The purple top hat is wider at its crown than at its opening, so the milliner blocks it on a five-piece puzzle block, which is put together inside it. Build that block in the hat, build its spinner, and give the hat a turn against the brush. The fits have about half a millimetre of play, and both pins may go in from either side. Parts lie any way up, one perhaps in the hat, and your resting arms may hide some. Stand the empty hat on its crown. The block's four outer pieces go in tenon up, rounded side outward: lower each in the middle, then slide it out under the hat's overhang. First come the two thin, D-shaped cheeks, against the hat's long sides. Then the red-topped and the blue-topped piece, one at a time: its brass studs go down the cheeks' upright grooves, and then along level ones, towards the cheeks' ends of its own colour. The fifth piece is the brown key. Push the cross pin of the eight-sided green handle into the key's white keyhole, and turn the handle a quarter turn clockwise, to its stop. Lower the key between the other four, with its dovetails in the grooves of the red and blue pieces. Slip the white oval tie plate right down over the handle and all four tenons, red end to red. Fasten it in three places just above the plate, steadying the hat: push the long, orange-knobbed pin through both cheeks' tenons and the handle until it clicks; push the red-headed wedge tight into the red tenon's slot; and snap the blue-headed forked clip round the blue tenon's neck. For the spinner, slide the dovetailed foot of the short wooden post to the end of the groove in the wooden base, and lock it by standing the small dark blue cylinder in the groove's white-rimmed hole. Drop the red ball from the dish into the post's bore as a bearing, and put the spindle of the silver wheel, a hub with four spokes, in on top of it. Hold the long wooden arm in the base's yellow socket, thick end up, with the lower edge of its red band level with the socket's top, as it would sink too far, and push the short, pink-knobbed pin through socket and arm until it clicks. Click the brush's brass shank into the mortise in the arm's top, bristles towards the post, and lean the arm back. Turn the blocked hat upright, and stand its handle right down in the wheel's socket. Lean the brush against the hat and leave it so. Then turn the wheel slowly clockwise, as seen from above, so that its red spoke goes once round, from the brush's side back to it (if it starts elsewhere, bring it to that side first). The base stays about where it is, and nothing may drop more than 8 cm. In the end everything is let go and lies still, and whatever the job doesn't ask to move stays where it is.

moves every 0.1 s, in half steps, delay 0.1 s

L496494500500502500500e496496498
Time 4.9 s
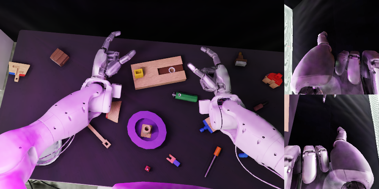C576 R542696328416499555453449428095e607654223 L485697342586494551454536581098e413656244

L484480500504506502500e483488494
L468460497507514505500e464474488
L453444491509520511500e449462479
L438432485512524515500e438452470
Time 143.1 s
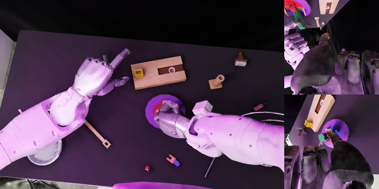C576 R520708290498567574600505497023e572596243 L482682319562557554510426567079e393640232

hold
hold
R500500500500502500518
R500500500500502500518
R502500500500500500515
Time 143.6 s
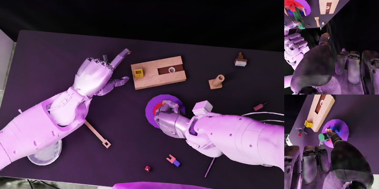C576 R520708290499567574600505497028e573596243 L482682319562557554510426567079e393640232

R500500500
hold
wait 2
R499490494
R501482490
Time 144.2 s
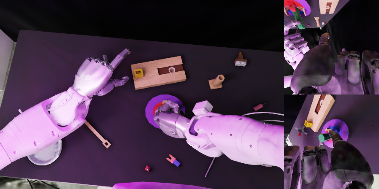C576 R520707290499567574600505497035e573595243 L482682319562557554510426567079e393640232

R503476492
R501474492e525484485
R501474490e524484483
R501482494
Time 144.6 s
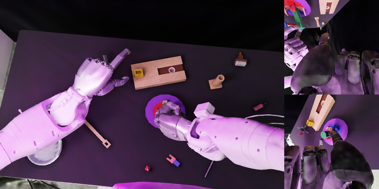C576 R520703288499567574600505497035e575592241 L482682319562557554510426567079e393640232

R500492498
hold
hold
hold
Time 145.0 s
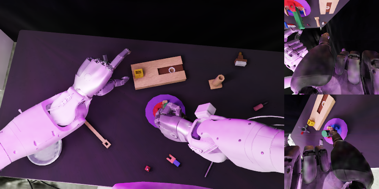C576 R520701287499567574600505497035e577589238 L482682319562557554510426567079e393640232

R517492508498506498500e507492493
R555472524491518495500e521470474
R590448532487528493500e535452452
R598432530485530496500e542446439
R581432519486526502500e538454440
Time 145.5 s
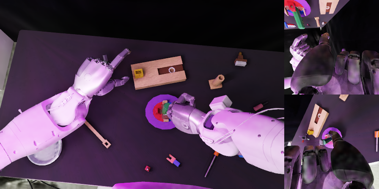C576 R537691293514573566598500479035e582583232 L482682319562557554510426567079e393640232

R547452509492516503500e526472459
R516480502498506502500e510490483
R504496500
hold
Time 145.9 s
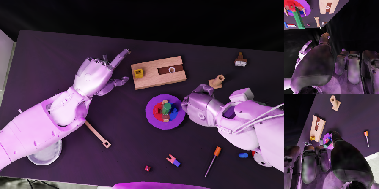C576 R543685294518576563596501472035e587579225 L482682319562557554510426567079e393640232

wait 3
R512504503496504500500e506504499
R547516507489518505500e528516497
R593534508479534512500e555530490
R635552497470546519500e576546482
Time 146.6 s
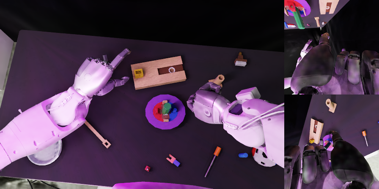C576 R550688295521580556593502463035e591581224 L482682319562557554510426567079e393640232

R660570477463556526500e589560470
R670586449457560533500e594572458
R670596421458560539500e593580446
R658602396462560540500e583582435
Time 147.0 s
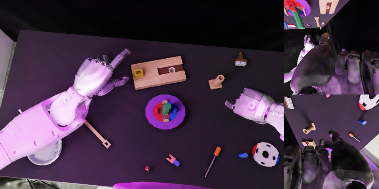C576 R589707285516597517565503424035e611596215 L482682319562557554510426567079e393640232

R638600378466556540500e571582430
R615590373472550537500e555574428
R590574380479542530500e541562433
R560554403486530522500e526546447
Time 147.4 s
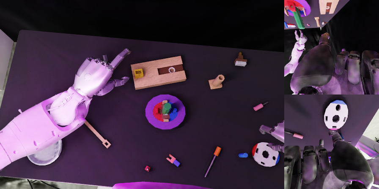C576 R612724262493600495535498406035e623610203 L482682319562557554510426567079e393640232

R534532440491518513500e515526468
R512512477496508504500e505510487
R502502496
hold
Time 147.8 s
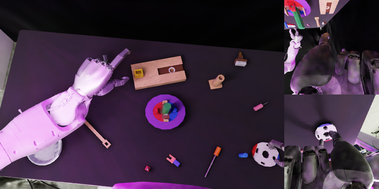C576 R618730251484598491524495403035e626615197 L482682319562557554510426567079e393640232

hold
hold
R500500500500500500540
R502500500502500502540
R502500500502500502539
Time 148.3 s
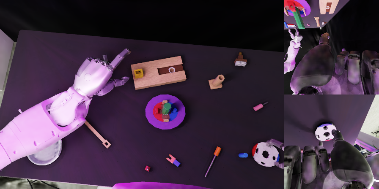C576 R618730251484598492524496403071e626615197 L482682319562557554510426567079e393640232

R500500500500500500522
R500500500500500500509
hold
hold
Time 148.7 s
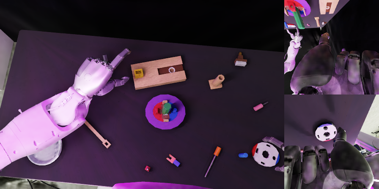C576 R618730251484598492524496403092e626616197 L482682319562557554510426567079e393640232

hold
R498512500
R498524500
R498518498
R498514498
R498516500
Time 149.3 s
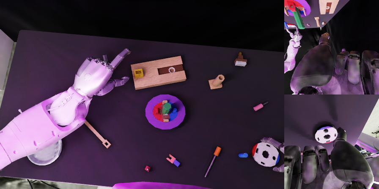C576 R618733251484598492524496403092e626618198 L482682319562557554510426567079e393640232

R500514500
R500510500
R500508500
R500506502
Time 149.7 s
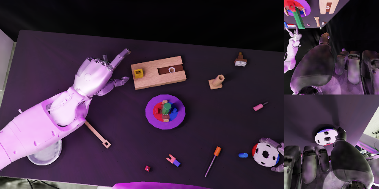C576 R618736251484598492524496403092e626620200 L482682319562557554510426567079e393640232

R500502500500500500460
R500500500500500500460
R500500500500500500460
R500500500500500500460
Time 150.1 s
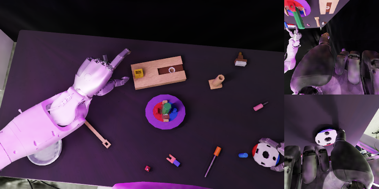C576 R618736251484598492524496403087e625620200 L482682319562557554510426567079e393640232

R500500500500500500460
R500492500
R500484500
R500478500
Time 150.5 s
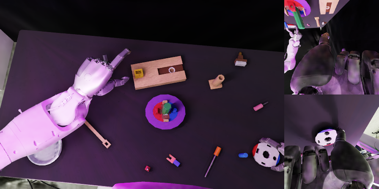C576 R618735251484598492524496403087e626619199 L482682319562557554510426567079e393640232

R500474500
R500472500
R500472500
R500472500
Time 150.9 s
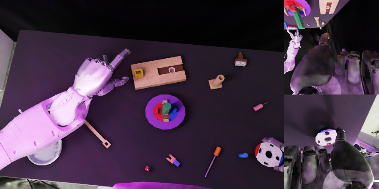C576 R618729251484598492524496403087e626616196 L482682319562557554510426567079e393640232

R500480500
R500492500
hold
hold
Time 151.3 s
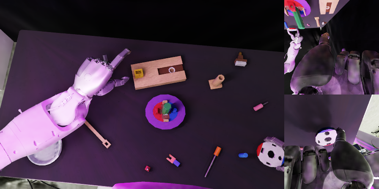C576 R618726251484598492524496403087e626613195 L482682319562557554510426567079e393640232

hold
R499494508e499496506
R494480533502496496490e492484521
R483462564505492493490e482472540
R466446592507490493490e472462559
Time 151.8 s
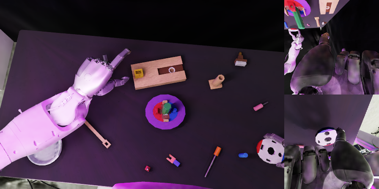C576 R616722258486599493527497404087e623609200 L482682319562557554510426567079e393640232

R442436611505488493490e460456575
R412432618506484495490e447452584
R380436618506480495490e431454590
R349442607504476498490e417458591
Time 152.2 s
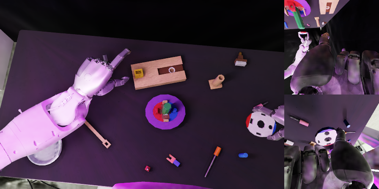C576 R601710280490599496535500406087e615602214 L482682319562557554510426567079e393640232

R324452585500476500490e409464586
R305466561498474500490e400472579
R300480534494474503490e397480570
R308490507492476505490e398488559
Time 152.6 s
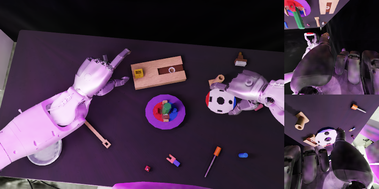C576 R563700296490599494552500414087e595594231 L482682319562557554510426567079e393640232

R326498487492478503490e406494544
R355504476490482503490e421498533
R394506473492486503490e442502522
R438506481496492500490e465502512
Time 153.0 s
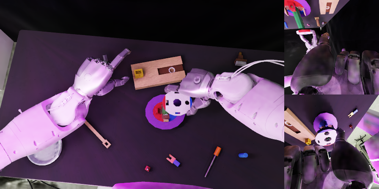C576 R529700294488598487563497423087e578593240 L482682319562557554510426567079e393640232

R477504492e489502505
R496500498
hold
hold
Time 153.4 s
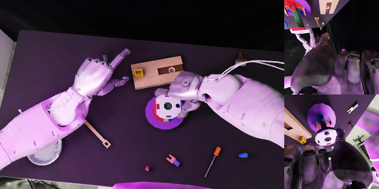C576 R524700292489598485565496424087e574593242 L482682319562557554510426567079e393640232

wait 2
R500504502
R500506502
R500508500
R498506500e516512502
R498506500e520514502
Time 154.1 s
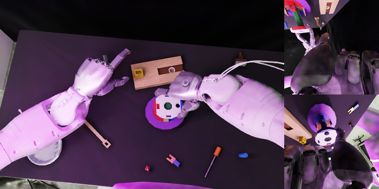C576 R523701292489598485565496424087e575594242 L482682319562557554510426567079e393640232

R500508500
R500508500
R500508500
R500508500
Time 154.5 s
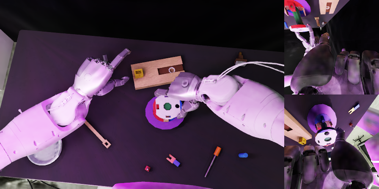C576 R523703292489598485565496424087e577596242 L482682319562557554510426567079e393640232

R500508500
hold
Re510506499
Re510506499
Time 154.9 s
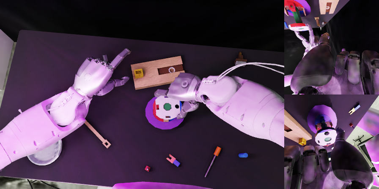C576 R523704292489598485565496424087e577597243 L482682319562557554510426567079e393640232

hold
hold
R500506500
R500512500
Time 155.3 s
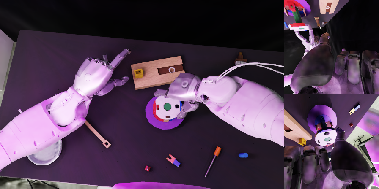C576 R523704292489598485565496424087e577598243 L482682319562557554510426567079e393640232

R500516500
R500518500
R500518500
R500518500
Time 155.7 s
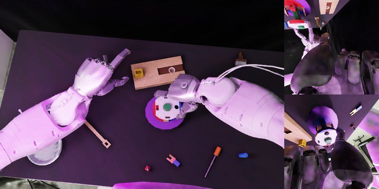C576 R523707292489598485565496424087e577600244 L482682319562557554510426567079e393640232

R500516500
R500516500
R500516500e510518503
R502516498e510518503
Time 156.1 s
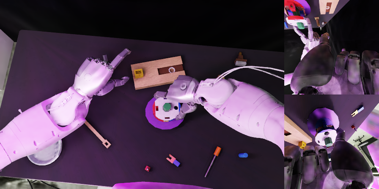C576 R523711292489598485565496424087e577602245 L482682319562557554510426567079e393640232

R502510500
R500510500
R500512500
R500512500
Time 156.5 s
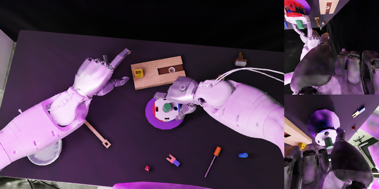C576 R523713292489598485565496424087e577605245 L482682319562557554510426567079e393640232

R500506500
R500506500
R502508500
R502508500
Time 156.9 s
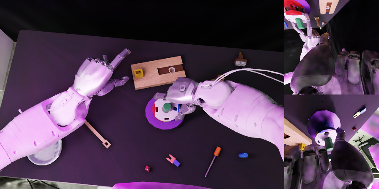C576 R523715292489598485565496424087e577606246 L482682319562557554510426567079e393640232

R500508500
R500506500
R500506500
R500508500
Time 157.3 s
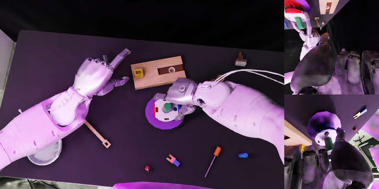C576 R523716292489598485565496424087e577607246 L482682319562557554510426567079e393640232

R500506500
R500506500
R500508500e510512499
R502506500e512510499
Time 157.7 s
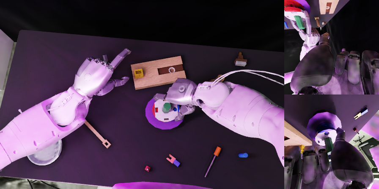C576 R523717292489598485565496424087e577608247 L482682319562557554510426567079e393640232

R502506500
R500508500
R500506500
hold
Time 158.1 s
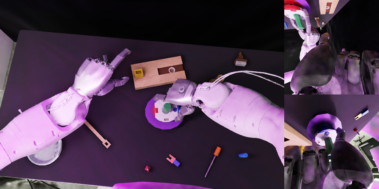C576 R523719292489598485565496424087e578609247 L482682319562557554510426567079e393640232

hold
hold
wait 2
R500504500
R500506500
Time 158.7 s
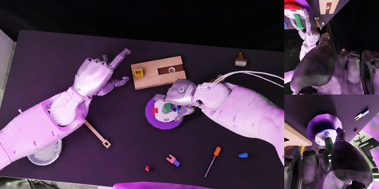C576 R523719292489598485565496424087e578610247 L482682319562557554510426567079e393640232

R500506500
R500506500
R500506500
R500508500
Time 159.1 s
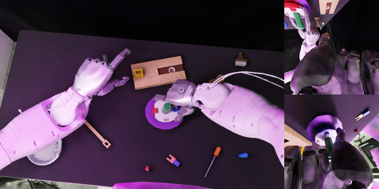C576 R523720292489598485565496424087e578611247 L482682319562557554510426567079e393640232

R500508500
R500506500
R500506500
R500508500
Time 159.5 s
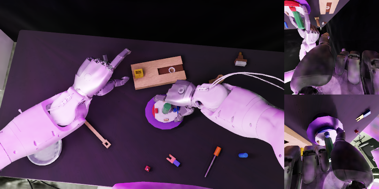C576 R523721292489598485565496424087e578612247 L482682319562557554510426567079e393640232

R500508500
R500506500
hold
hold
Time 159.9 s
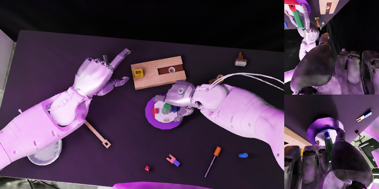C576 R523723292489598485565496424087e577613248 L482682319562557554510426567079e393640232

hold
hold
R500500500500500500514
R500498500500500500511
R500498500500500500511
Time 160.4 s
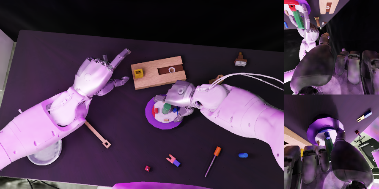C576 R523723292489598485565496424089e577613248 L482682319562557554510426567079e393640232

hold
R500488500
R502476502
R502476502
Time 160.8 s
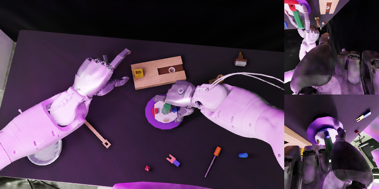C576 R524720292489598485565496424092e578611247 L482682319562557554510426567079e393640232

R502476502
R502472502
R500470502
R500470502
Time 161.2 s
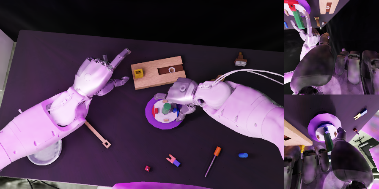C576 R524716293489598485565496424092e579608246 L482682319562557554510426567079e393640232

R502472502
R500484500
R500496500
hold
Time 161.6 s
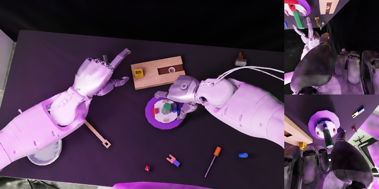C576 R524712293489598485565496424092e580604245 L482682319562557554510426567079e393640232

hold
R512500499502498498500e504496498
R546504499507494493500e513490493
R588506496515488486500e526482483
R615506487518482484500e536476476
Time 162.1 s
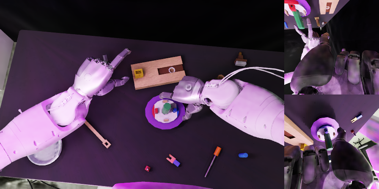C576 R532712293493599489568496427092e582603243 L482682319562557554510426567079e393640232

R626506478516480484500e539476472
R623504467512480485500e539476470
R606502458511480489500e537478470
R580500461507484493500e529484475
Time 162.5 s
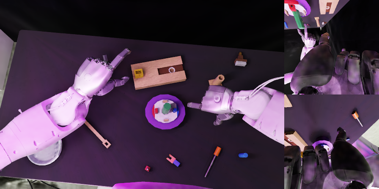C576 R557714287506600500578496438092e589598238 L482682319562557554510426567079e393640232

R548500475502490496500e518490484
R517498490e507496493
hold
hold
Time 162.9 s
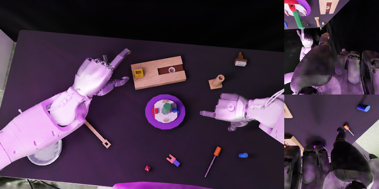C576 R566714282508600503582495442092e593597235 L482682319562557554510426567079e393640232

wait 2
R505510489e502502500
R514534458502498498500e510510499
R520558421502494498500e518518498
R515564398498492500500e522526498
